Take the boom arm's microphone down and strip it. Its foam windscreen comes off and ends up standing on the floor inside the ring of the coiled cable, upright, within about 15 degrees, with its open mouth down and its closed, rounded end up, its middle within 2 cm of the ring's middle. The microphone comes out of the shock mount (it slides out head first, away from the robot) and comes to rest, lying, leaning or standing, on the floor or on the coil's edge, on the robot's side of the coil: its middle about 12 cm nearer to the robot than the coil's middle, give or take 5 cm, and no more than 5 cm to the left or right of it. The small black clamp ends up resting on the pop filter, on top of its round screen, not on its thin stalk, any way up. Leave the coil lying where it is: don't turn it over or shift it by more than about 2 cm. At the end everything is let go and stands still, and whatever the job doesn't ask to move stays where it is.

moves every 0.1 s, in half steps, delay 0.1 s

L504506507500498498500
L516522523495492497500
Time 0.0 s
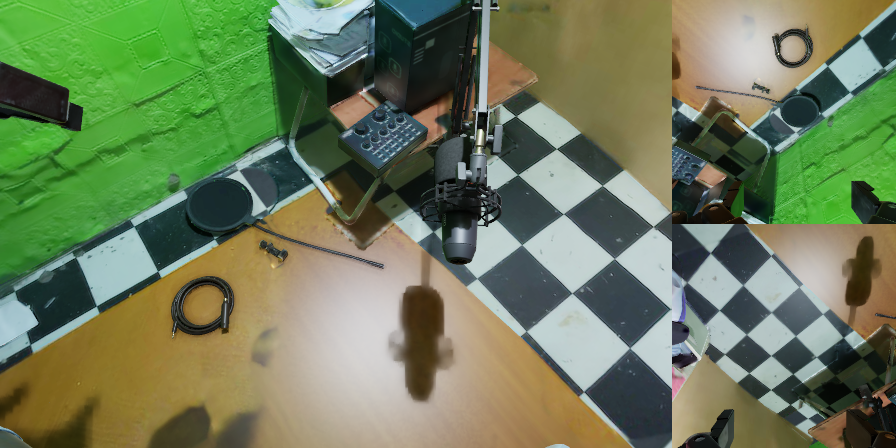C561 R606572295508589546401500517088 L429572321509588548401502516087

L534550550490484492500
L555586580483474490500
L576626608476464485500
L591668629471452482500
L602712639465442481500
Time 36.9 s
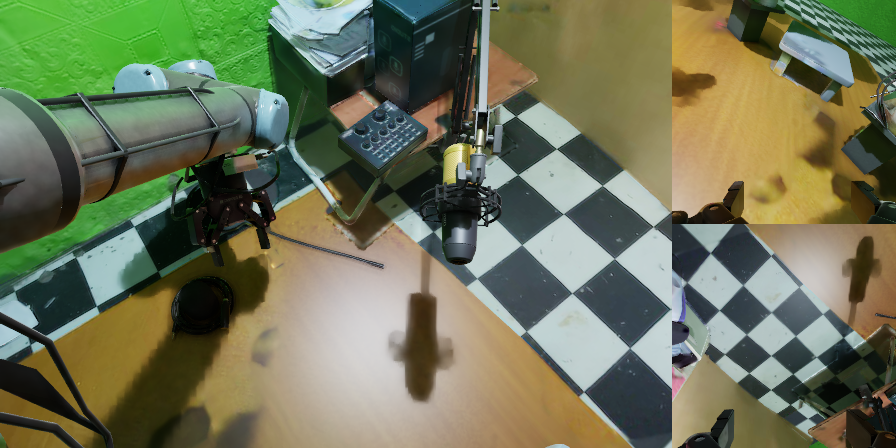C561 R606572295508589546401500517088 L460660323524562425434454441087

L597430519495438524500
L599430520491438523500
L599428520488438521500
L601428520486438520500
L601426520484438518500
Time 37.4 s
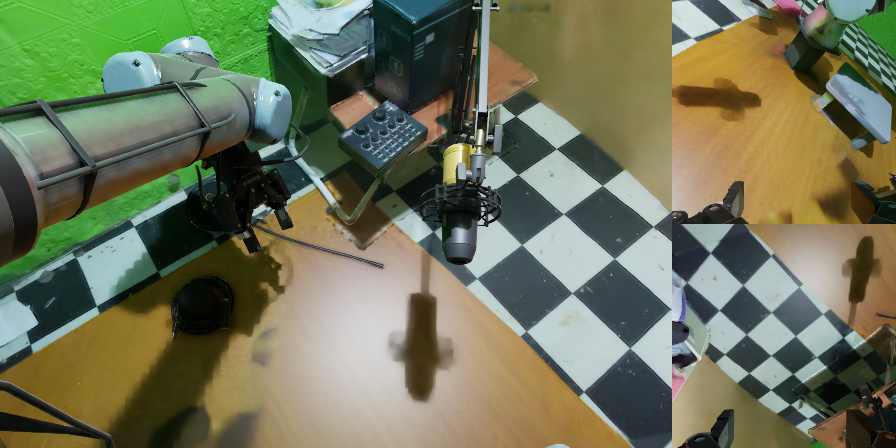C561 R606572295508589546401500517088 L475650327539563433462445426087

L601426520479438517500
L603424519476438514500
L603424521472440513500
L605422521470440511500
L605422521465444508500
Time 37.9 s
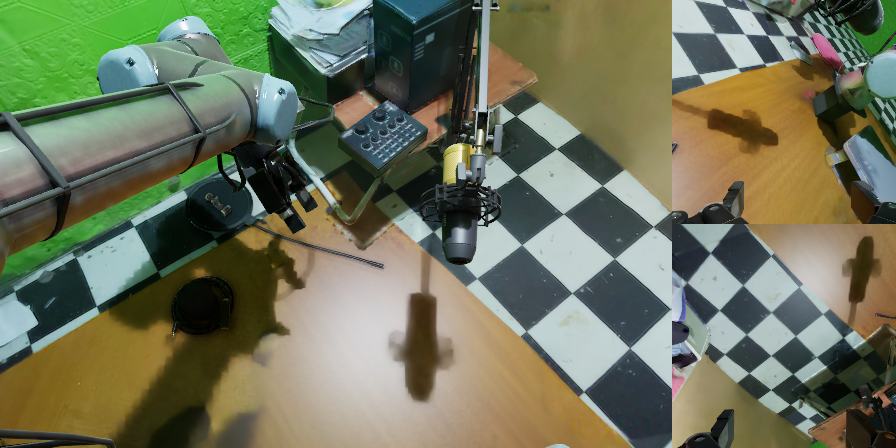C561 R606572295508589546401500517088 L490639330554560441492434425087

L607420520463444507500
L607420520458448506500
L609420520456450504500
L609418520454452505500
L610416522451454503500
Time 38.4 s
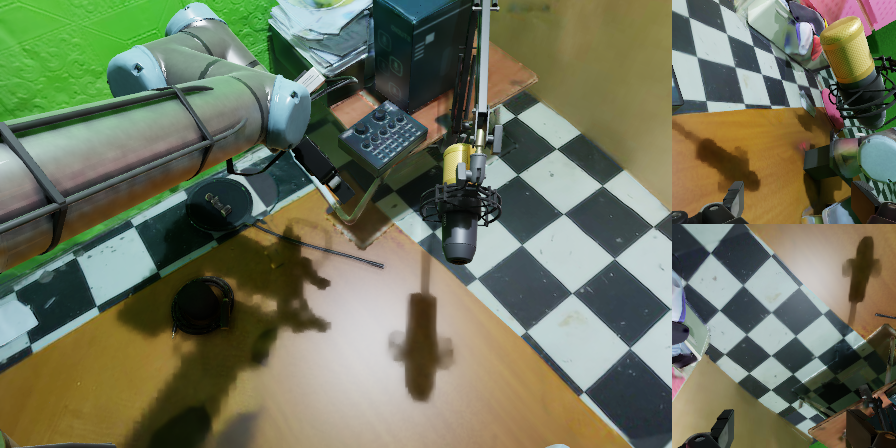C561 R606572295508589546401500517088 L506628333568551447514420441087

L610416522449458502500
L610416522445462501500
L612416521442466499500
L612416521440470499500
L584436515454478498500
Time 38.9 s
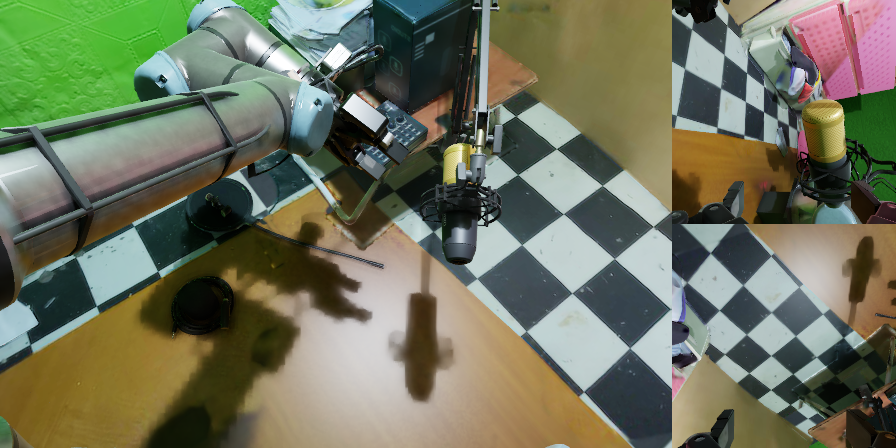C561 R606572295508589546401500517088 L523615337579537451524408470087

L558456509469486499500
L532474505481492498500
L517488502490496500500
L508494500
L504498499
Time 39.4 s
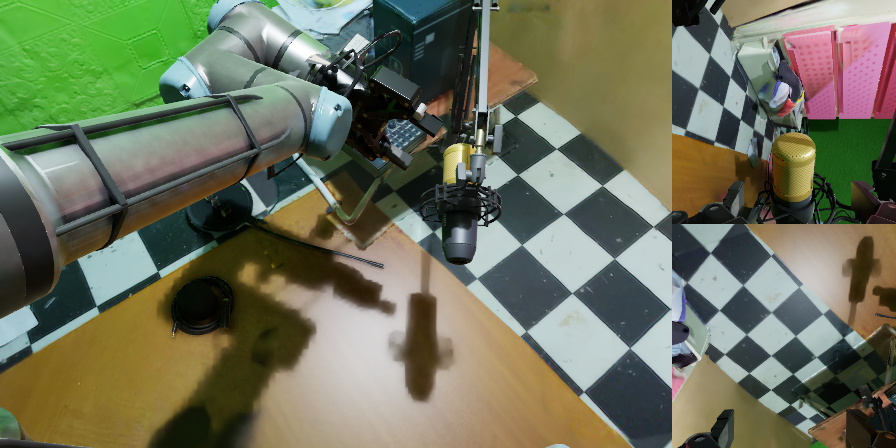C561 R606572295508589546401500517088 L529610338582530451526405484087

hold
hold
hold
L511504493500500498486
L520508487500500498486
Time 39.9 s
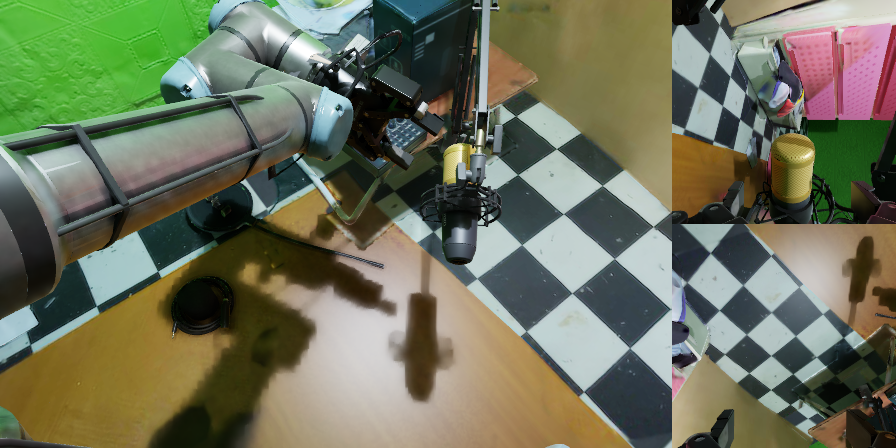C561 R606572295508589546401500517088 L530610338582530451526405484087

L528512481500500498486
L534516478
L537516475500502500491
L532514478
L534514478
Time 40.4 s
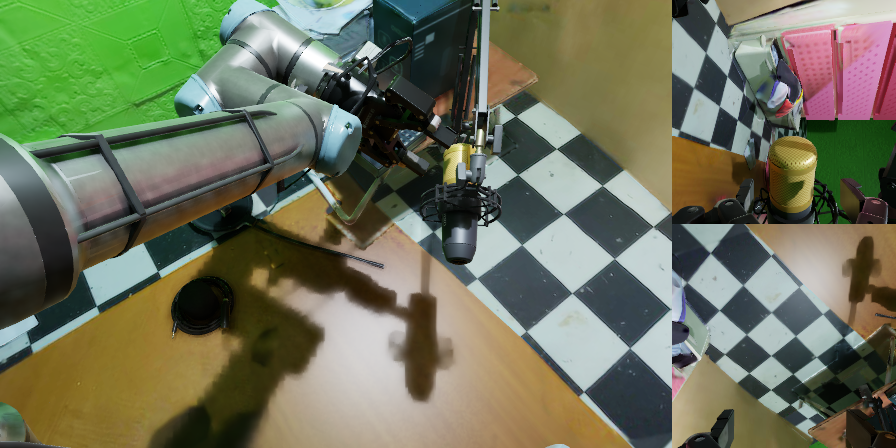C561 R606572295508589546401500517088 L534611335582529451525404484073

L533516476
L535518475
L537518475
L537518475
L532516478
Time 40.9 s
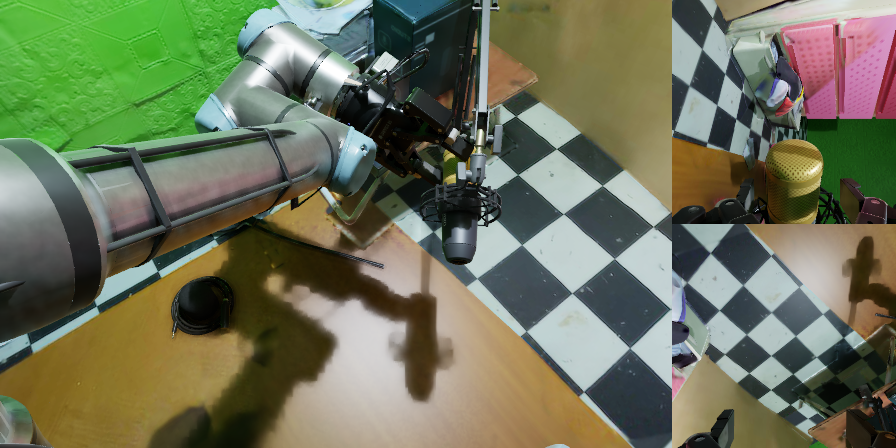C561 R606572295508589546401500517088 L540613332582530451525404484073

L523512484
L514510489
L507506494500500500460
L503504497500500500460
L501504498500500500460
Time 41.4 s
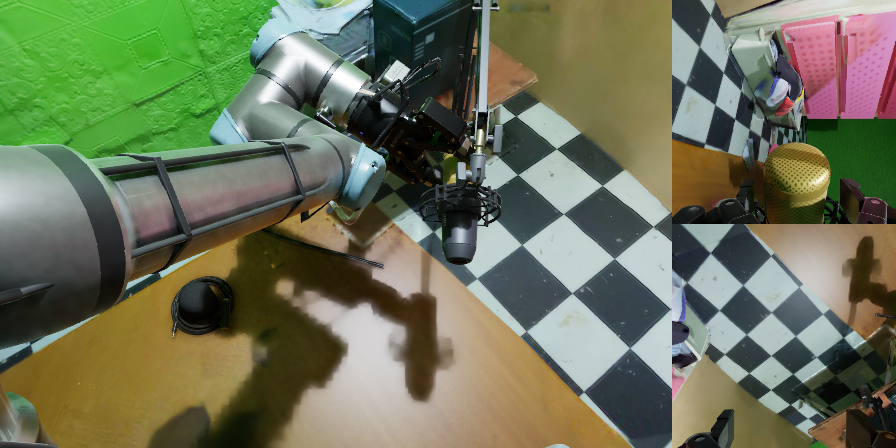C561 R606572295508589546401500517088 L543614330582529451525404484073

hold
L500502498500500500460
L500502498500500500460
L500502500500500500460
L500502500500500500460
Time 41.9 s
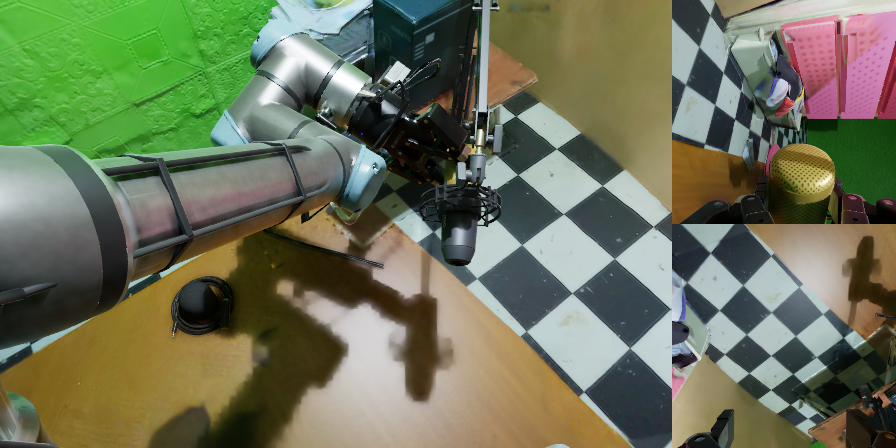C561 R606572295508589546401500517088 L543615330582529451525404484050

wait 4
L501500512
L502498524
L504496534
L504494542
L505494546
L505494550
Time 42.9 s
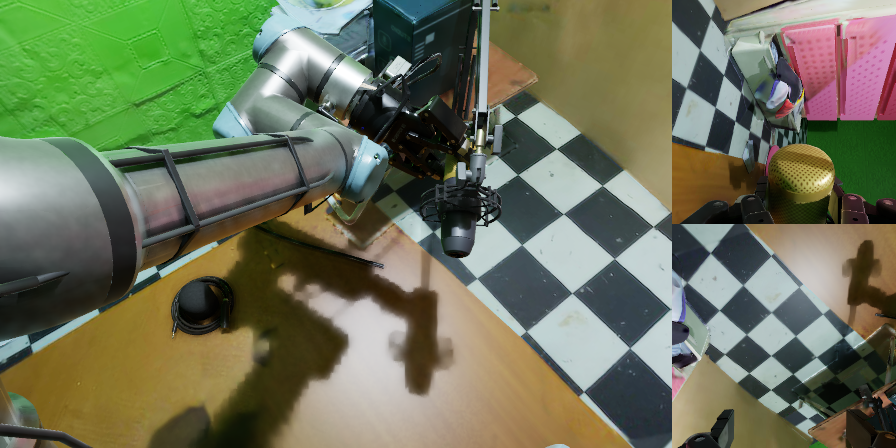C561 R606572295508589546401500517088 L543614334582529450525404484050

L505494540
L505494540
L505494540
L504494544
L505494548
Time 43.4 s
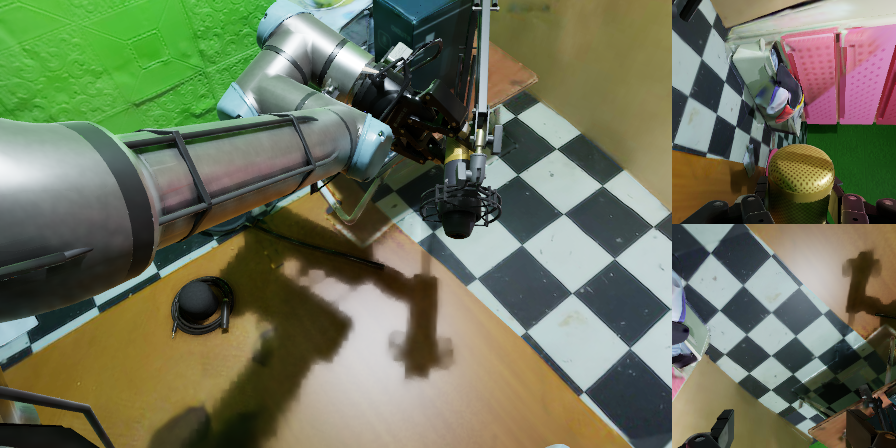C561 R606572295508589546401500517088 L544614340582529450525404484050

L505494550
L505492550
L505494538
L505494538
L505494540
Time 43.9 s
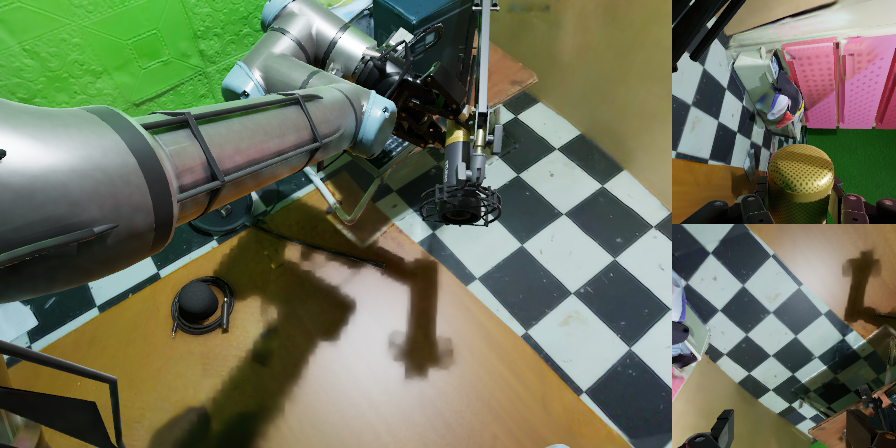C561 R606572295508589546401500517088 L545613347582529450525404484050

L504492544
L505492548
L505492548
L505490550
L505492538
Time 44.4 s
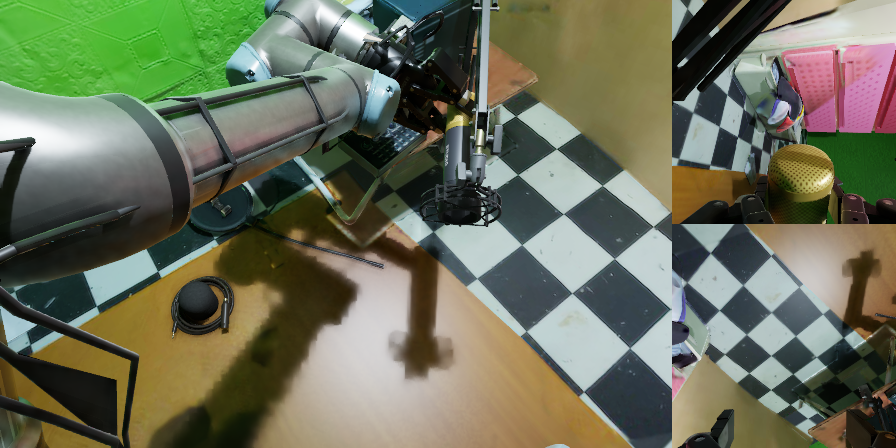C561 R606572295508589546401500517088 L546612353582530450525404484050

L486484530
L470474521
L439456518
L411438516
L397426509494494510490
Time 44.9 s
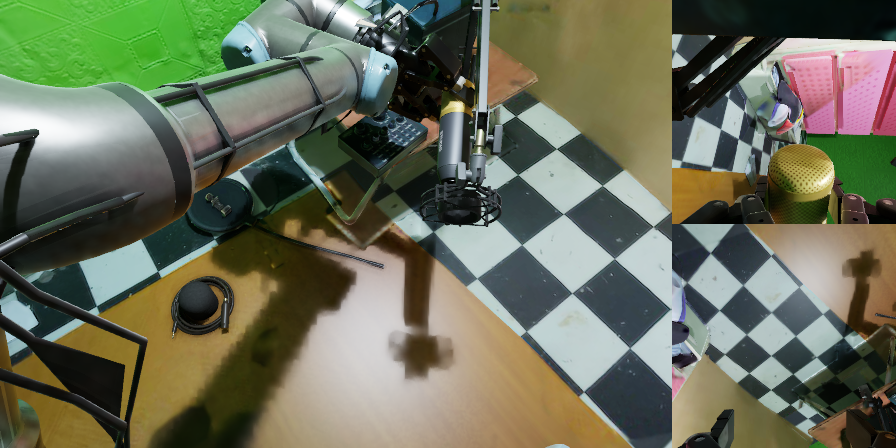C561 R606572295508589546401500517088 L542609357582529450525404485050

L391424501488488521490
L391424490482482531490
L392424486478478538490
L393428482475476543490
L393428480474474545490
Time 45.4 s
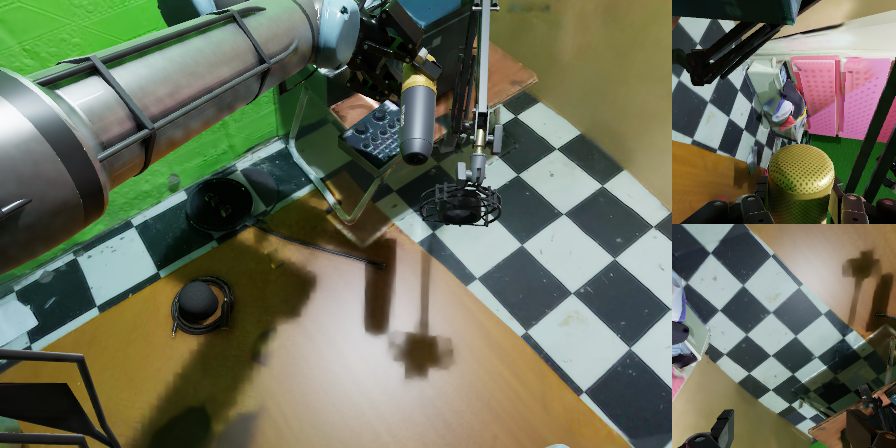C561 R606572295508589546401500517088 L526598357581537454539408494050

L418446484480480536490
L444462488487486524490
L468476493493492514490
L483484496497496507490
L491490498
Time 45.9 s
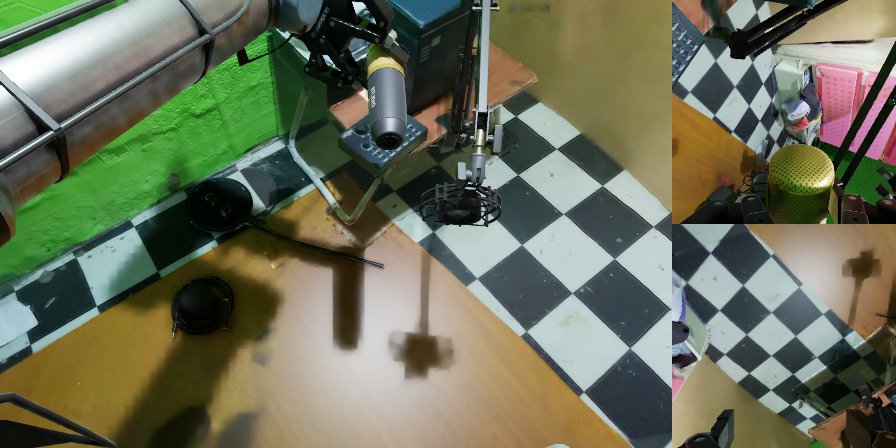C561 R606572295508589546401500517088 L516592355578545457552415506050

L496492499
L496494501
L498494500
L498494500
L498494500
L498494500
L498494500
L498494500
L498494500
L498494500
L500496500
hold
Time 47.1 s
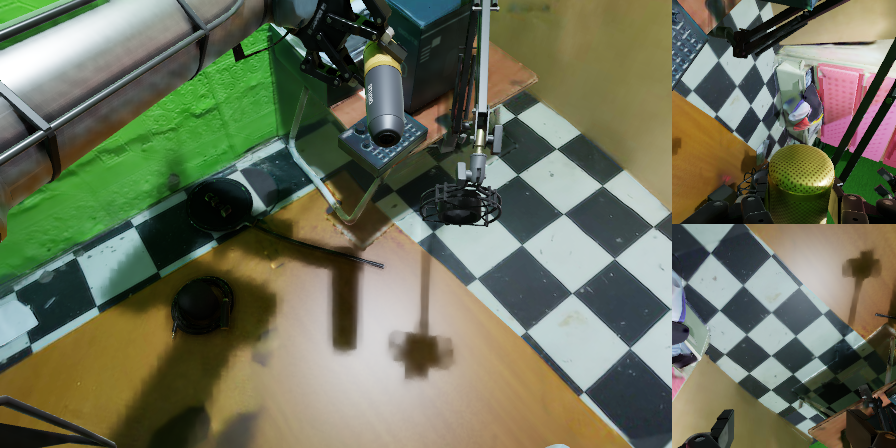C561 R606572295508589546401500517088 L516591355578545457552415506050

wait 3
L492510500499498502490
L468538503494492508490
L431580506490484519490
L384632504482472531490
L337682497475462543490
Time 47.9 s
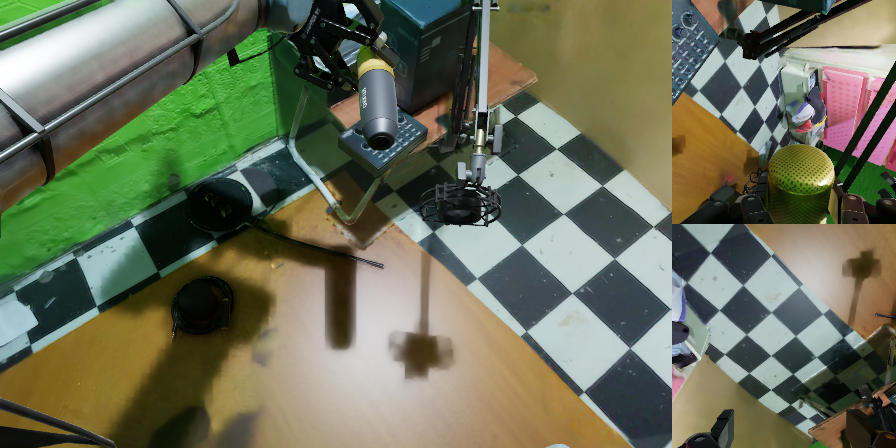C561 R606572295508589546401500517088 L511597356578548459556418510050

L359654496478466536490
L325684481473458543490
L294712460469450550490
L329674462473458543490
L294702435469448550490
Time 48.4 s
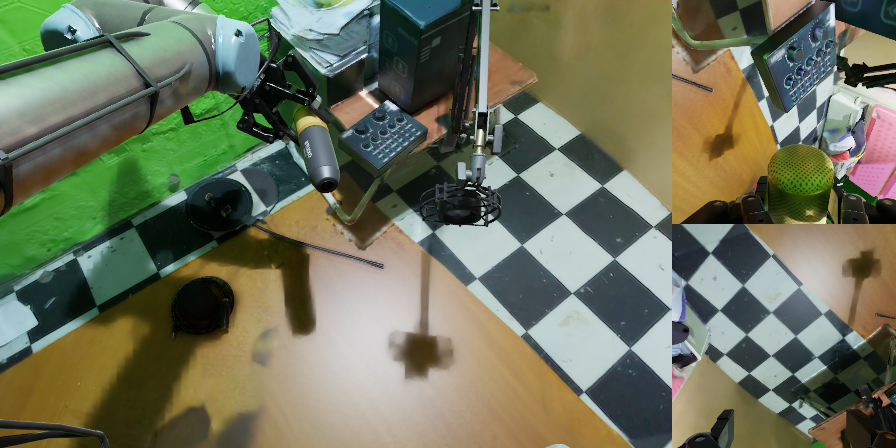C561 R606572295508589546401500517088 L485625354573560469568435534050

L346648445476460538490
L310678415470448546490
L354634429477460534490
L317664393471448544490
L361624413477460534490
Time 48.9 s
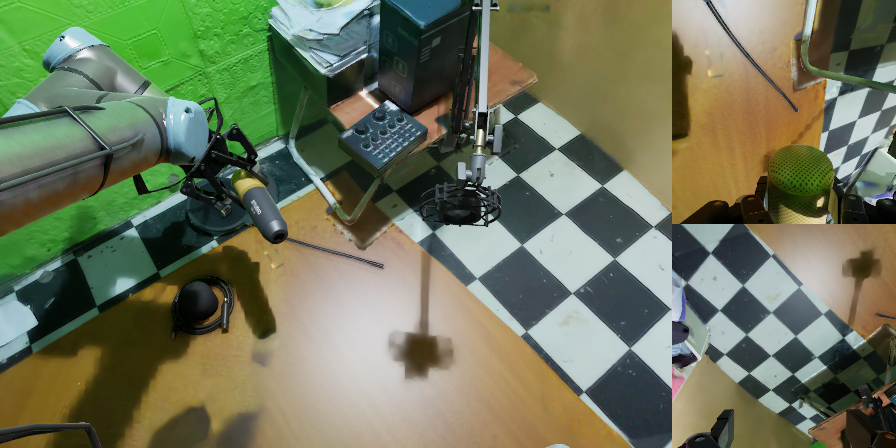C561 R606572295508589546401500517088 L459649344565572476569457558050

L327650374471446542490
L308662337466436549490
L342632360472446539490
L333638329469440544490
L339630311469438544490
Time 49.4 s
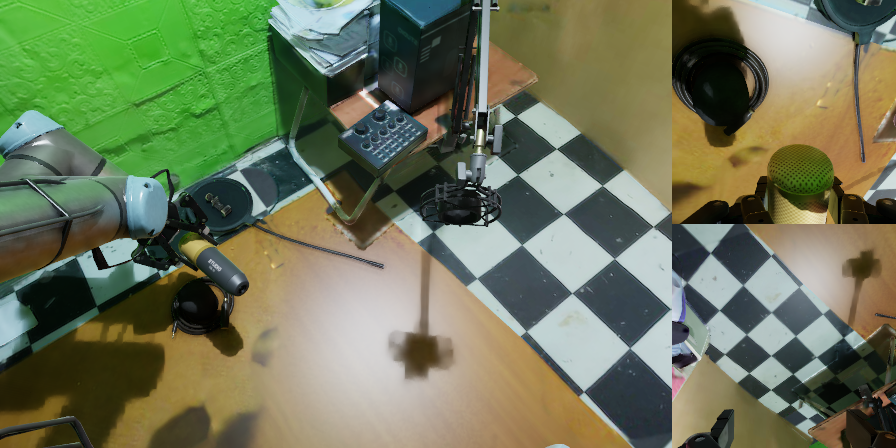C561 R606572295508589546401500517088 L433671324554582482556481581050

L376600346475450535490
L382594334475448535490
L397580339477452532490
L409570347478454530490
L430554375483464524490
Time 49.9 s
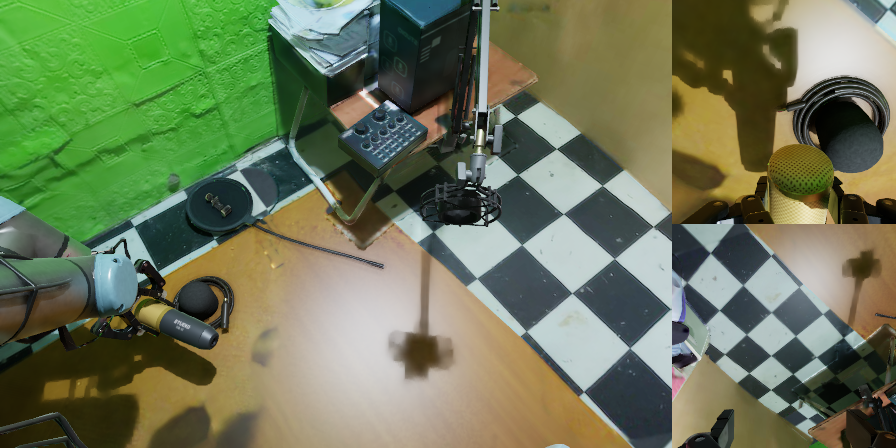C561 R606572295508589546401500517088 L414686300543589484533502594050

L453534412488476517490
L473520447492486510490
L487510470495492505490
L494506483
L498504490
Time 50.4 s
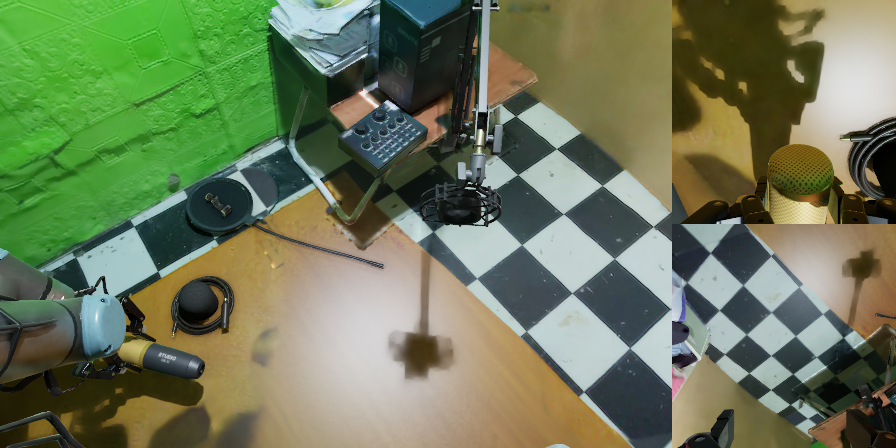C561 R606572295508589546401500517088 L408690290538591483523508597050

L499502494
L499502496
L499502496
L499502496
L501502496
L501502496
L501502496
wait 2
L501512498
L500524498
L500536498
L500542498
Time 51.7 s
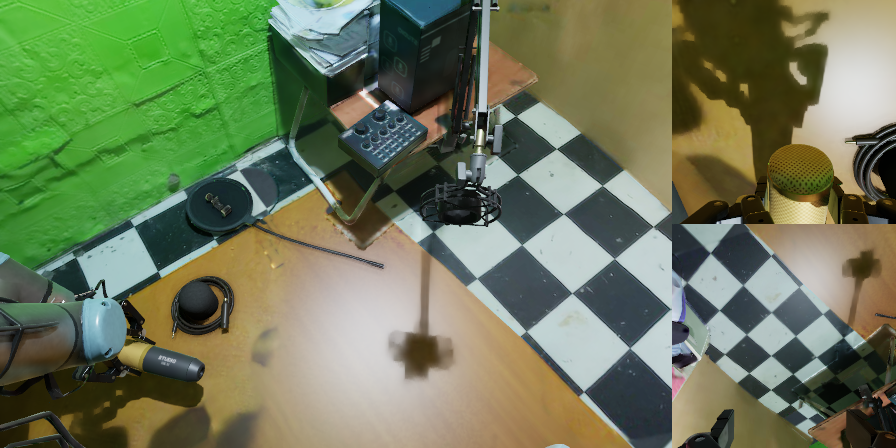C561 R606572295508589546401500517088 L408692289538591483522509597050

L500546498
L500542498
L500544498
L500544500
L500546500
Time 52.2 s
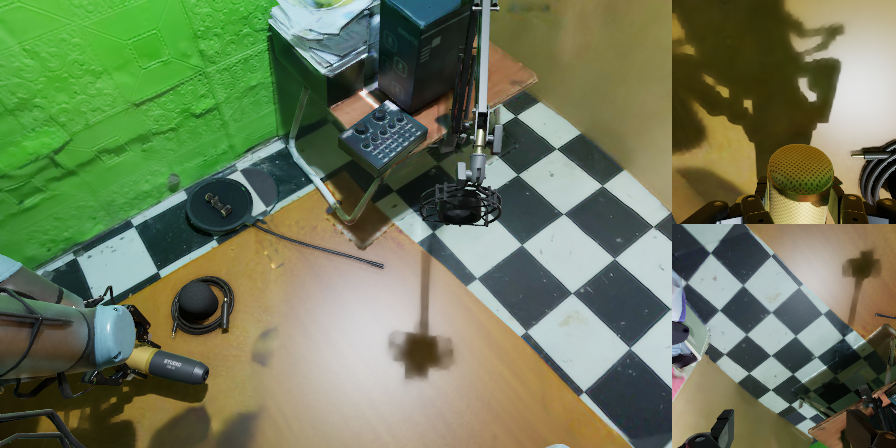C561 R606572295508589546401500517088 L408698289538591483522509597050

L500548500
L500548500
L500542500
L500530500
L500518500
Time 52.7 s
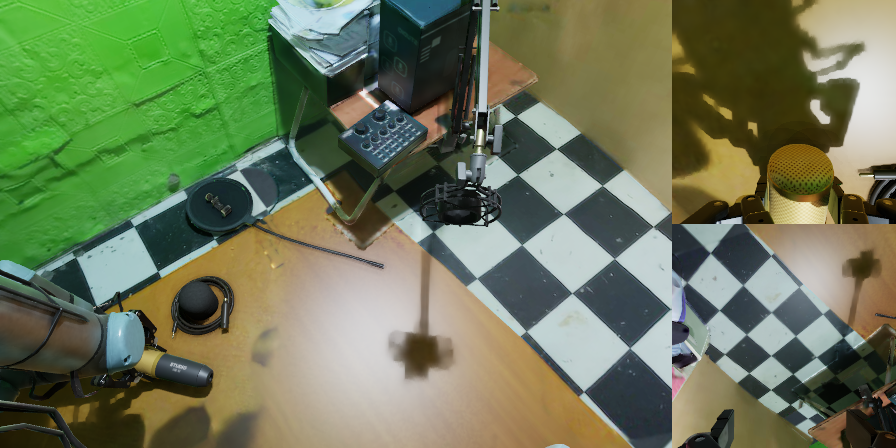C561 R606572295508589546401500517088 L408705288538591483522509597050

L500510502502502500515
L500504502502502500515
L500502502502502500515
L500500502500500500515
L500500500500500500515
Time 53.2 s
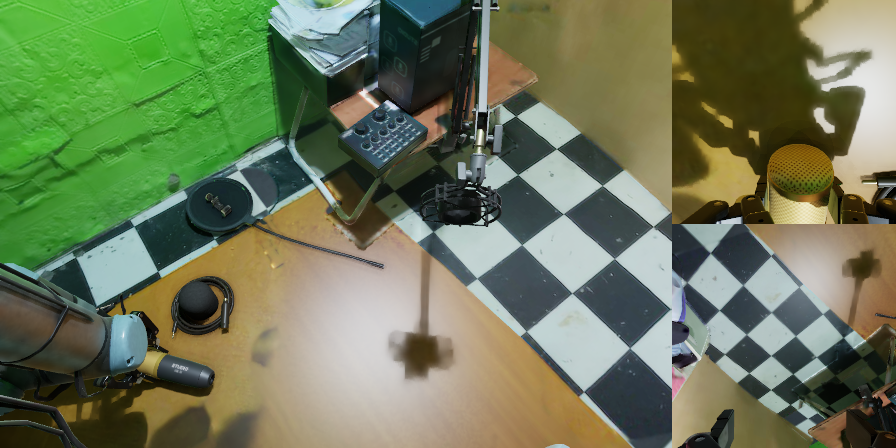C561 R606572295508589546401500517088 L408706289538591483523508597061

hold
hold
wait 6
L495454503
L489410507
L484364518500500500523
